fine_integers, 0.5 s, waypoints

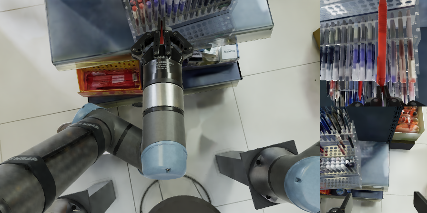R 381 -359 948, 47 0 -88, 3 -100 2, 88. L 408 -67 765, 93 -21 -29, 22 98 -1, 7. Camera 157 -3 1292, 14 -4 -99, -23 -97 0
38085,-35945,94795,30385,458,7563,8759,40759,-6732,76526,1983,18589,-1551,678

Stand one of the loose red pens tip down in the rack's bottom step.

38086,-35944,94801,30385,457,7565,8760,43564,-5190,76037,1671,15710,-1777,35
